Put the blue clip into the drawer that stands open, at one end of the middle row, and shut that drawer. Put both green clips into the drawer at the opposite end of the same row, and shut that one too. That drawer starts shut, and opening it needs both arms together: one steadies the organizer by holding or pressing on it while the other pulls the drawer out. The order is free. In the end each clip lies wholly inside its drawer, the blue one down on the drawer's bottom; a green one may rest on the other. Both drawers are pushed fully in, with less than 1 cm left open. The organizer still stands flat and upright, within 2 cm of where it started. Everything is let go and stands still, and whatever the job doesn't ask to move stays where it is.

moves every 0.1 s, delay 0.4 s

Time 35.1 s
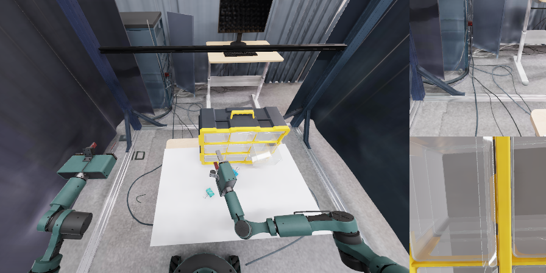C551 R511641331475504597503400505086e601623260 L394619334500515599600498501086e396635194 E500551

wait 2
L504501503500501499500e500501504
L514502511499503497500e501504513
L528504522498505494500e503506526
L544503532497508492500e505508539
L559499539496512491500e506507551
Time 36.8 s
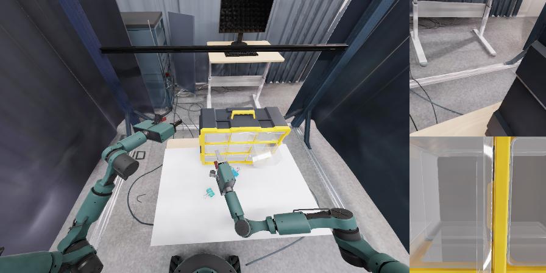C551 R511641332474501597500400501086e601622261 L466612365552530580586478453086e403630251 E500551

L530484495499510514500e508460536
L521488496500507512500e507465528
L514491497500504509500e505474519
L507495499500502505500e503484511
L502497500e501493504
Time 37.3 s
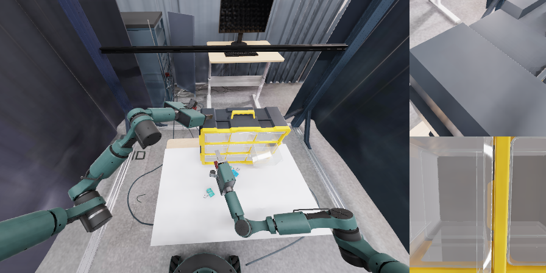C551 R511641332474501597500400501086e601622261 L498602364563549560572492431086e408610279 E500551

hold
hold
hold
hold
R500500504500500500460 L501505500500500500460
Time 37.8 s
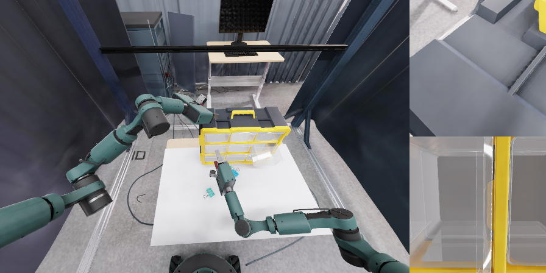C551 R511641332474501597500400501086e601622261 L504599363561556556568500426086e410599287 E500551

R501500508500500500460 L501509500500500500460
R501499509501500500460 L500510500500500500469
R501499508501500500477 L500509500500500500487
R501500507500500499489 L500508500500500500494e505507494
R501500507 L500507500e506507494
R500500506 L501506500
R500500505 L500506500
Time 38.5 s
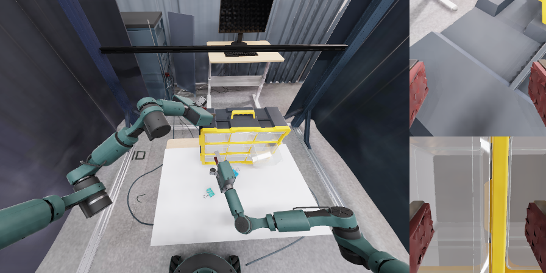C551 R511641334474500597500400500038e601621262 L504601363561556556568500427045e410601286 E500551

R501500505 L500506500
R501500504 L500505500
R501500504 L500504500
R500500504 L500504500
R500499504 L500504500
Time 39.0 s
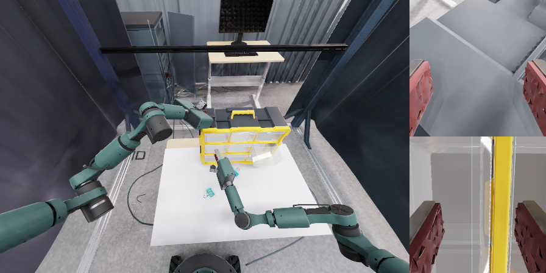C551 R512641338474500596499400500032e601620264 L504605363560557556568500427042e411604284 E500551

R501500503 L500504500
R501500503 L500504500
R500500503 L500504500
R500500504 L501504500
R501500504 L501504500
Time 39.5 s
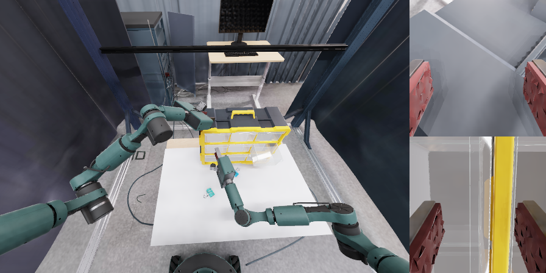C551 R512641339474500596499400500032e601620264 L504607363561557556568500427042e411605283 E500551

R501500503 L500504500
R500500503 L500504500
R500500503 L500503500
hold
hold
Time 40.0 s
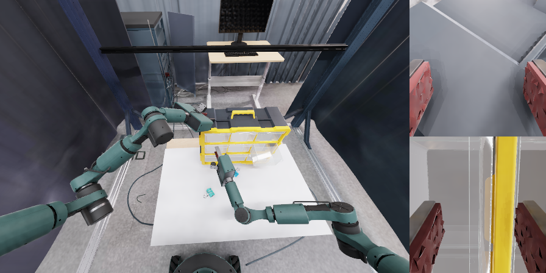C551 R512641341474500596499400500032e601619265 L504609363561556556568500427042e411606283 E500551

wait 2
R501501506 L500502500
R501501512 L500503500
R500500508 L499502500
R501500503500500501475
R500501500500500501475
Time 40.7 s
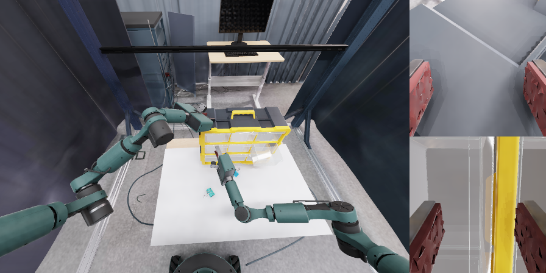C551 R512641343474500597499400500032e601619266 L504609363561555557568500427042e411606282 E500551

R500500500500500500489
hold
hold
hold
R500501494
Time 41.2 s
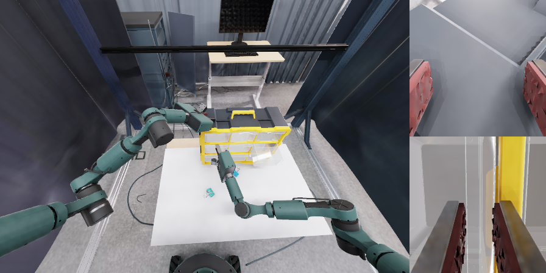C551 R513641346474500597500400500011e601618266 L504609363561555557568500427042e411606282 E500551

R501501488
R501500487
R500500486
R501500485
R501500485
R501500486
R501500486
R500500486
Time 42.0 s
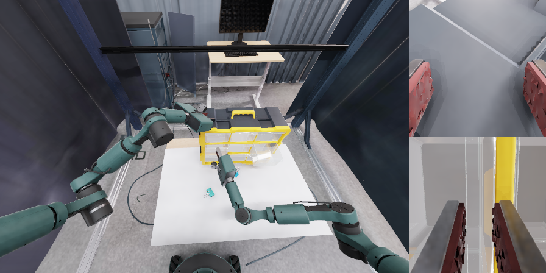C551 R513641340475500597500400500011e602619265 L504609363561555557568500427042e411606282 E500551

R500500486
R501500486
R501500486
R501500485
R501501485e500499502
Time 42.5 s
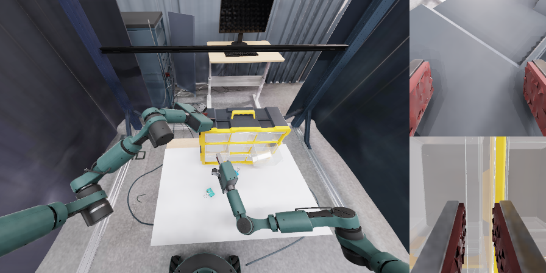C551 R513641334475500597500400500011e603621262 L504609363561555557568500427042e411606282 E500551

R500501486e499498505
R500500487
R500500492500500500520
R501500498500500500520
R501500500500500500510
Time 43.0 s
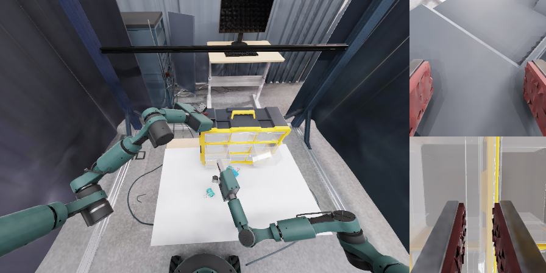C551 R514641325474499597500400499011e603623260 L504609363561555557568500427042e411606282 E500551

hold
hold
hold
R501487484500500500510 L495487497499501501506
R501475468500500500510 L491472495499501501506
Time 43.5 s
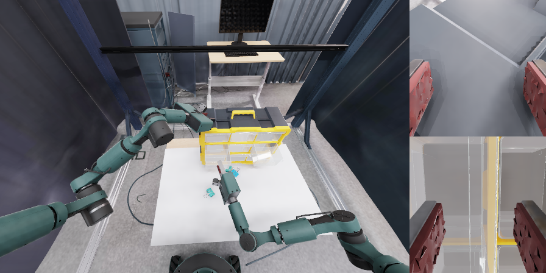C551 R514641323474500597500400500031e603623260 L504609363561555557568500427042e411606283 E500551

R500482475498499502510e501497505 L490476496500500500510e500495503
R500492488496498503507e501492513 L491486497501500500508e500501499
R501493492496498503500 L491491496
R501493492496499503500 L491490496
R500494492496499502500 L491491497
R500494492496498502500e499492513 L492492497
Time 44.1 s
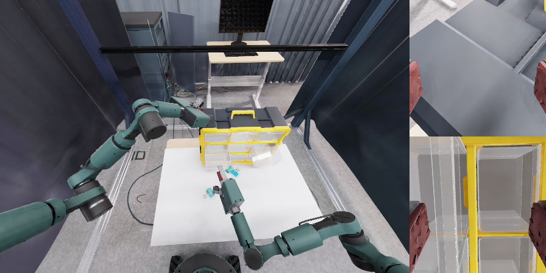C551 R514634313473502596501400502046e604623259 L500602362561557556568500426054e410604284 E500551

R500494492496498503508e499490516 L491491496500500500507
R500493494496499503508 L490491496500500500507
R500495493496499503500 L490492496
R501495493497499502500 L491493496
R501496494497499502500e499493510 L492494497
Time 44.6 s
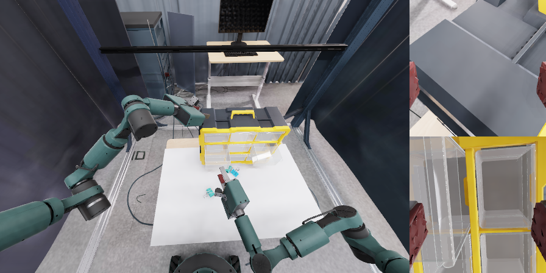C551 R514631308470508595506401510050e605620263 L496597359561557555567500426058e407603285 E500551

R500496495497499502500e498492512 L493494497e501502498
R500495496498499501500 L493495498e502502498
R500496496498499502500 L495495497
R500498497 L496497498
R500498497498499501507e499495507 L498499500
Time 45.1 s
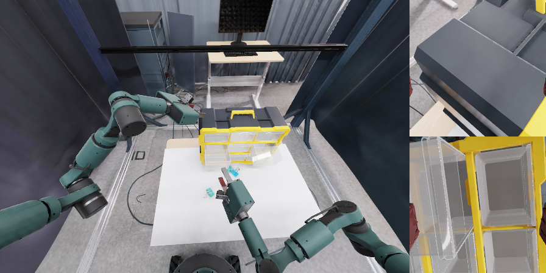C551 R515629305468512594510402516055e606618266 L492594357561557555567501426062e405603285 E500551

R500497496497499501507e499494508
R500496496498499501500
R500497496498499502500
R500498497
R500498497499499501500
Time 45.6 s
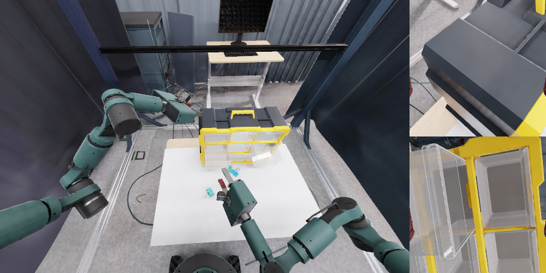C551 R515626303466515593512403520061e606617268 L489592356561557555567500426062e405603285 E500551

R500498497498499501500
R500498497e498496506 Le506503498
R500498498499500501500e498495506 Le506503497
R500497498498499501500
R500497497
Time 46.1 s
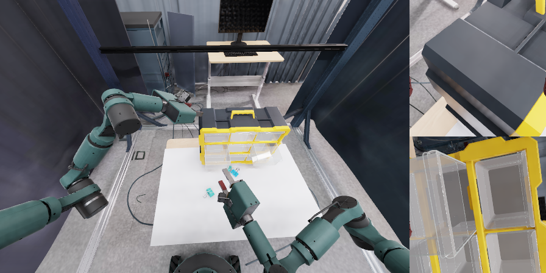C551 R514625301464517592514404524062e606616269 L489592356561557555567500426062e405603285 E500551

R500498497498500502500
R500498497
R500498497499499501500
R500498497499499501500
hold
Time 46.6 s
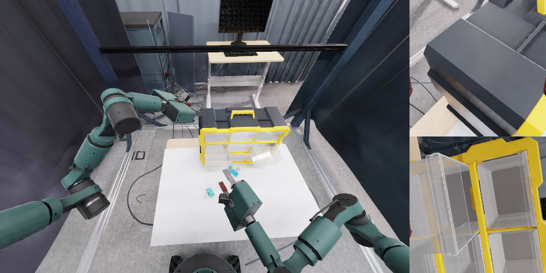C551 R515624300463519591515405527062e606615270 L489591357561557555567500426062e406604284 E500551

hold
hold
hold
R501500501499500500500e501500499
R503502502497501501500e503502497
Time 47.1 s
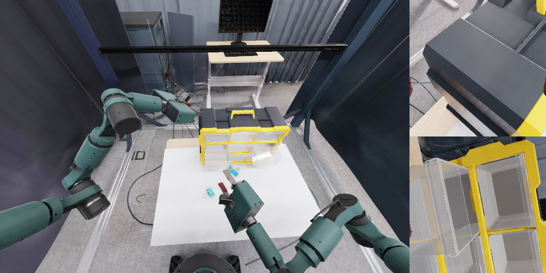C551 R515623299462520590517406528062e606615270 L489592356561557555567500426062e406604284 E500551

R506504504494503502500e505504493
R509506506491504503500e508507489
R512508508488505504500e511508486
R516509509486506506500e513509483
R520510509485507507500e515510479
R523512508483508508500e517511476
R526513507482508509500e518511473
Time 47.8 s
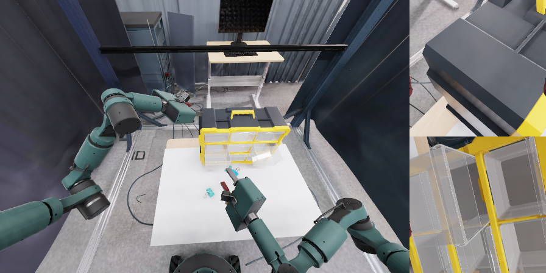C551 R517624300464526590521409535062e608617267 L489592356561557555567500426062e406604284 E500551

R529512505482508510500e520510470
R532512504482508511500e521509467
R534511503483509512500e521508465
R535508501485509513500e521506464
R537506499486509513500e522503462
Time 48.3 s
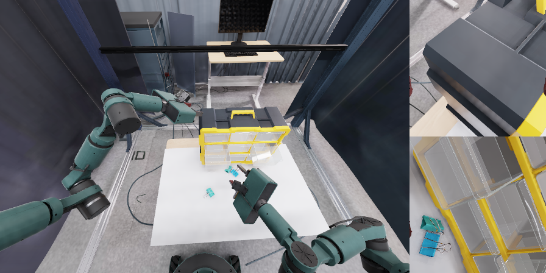C551 R528629305471547583538426556062e617622256 L489592356561557555567500426062e406604284 E500551

R540504498487509514500e521501461
R539500497489509513500e520499462
R540497496491509512500e518497464
R540494496492509513500e519495462
R538493495494508511500e517493465
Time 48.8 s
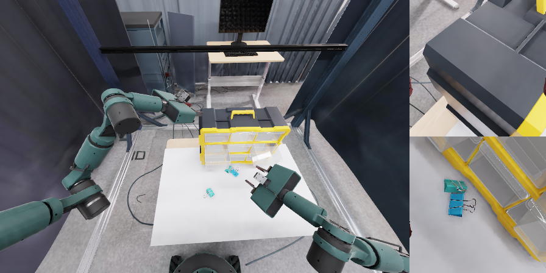C551 R548634307470565570564460565062e629625235 L489592356561557555567500426062e406604284 E500551

R536490494496507510500e515492466
R534489495497507509500e514491469
R532487495498507508500e512490473
R528487495499506507500e510490475
R523488496500505505500e509491479
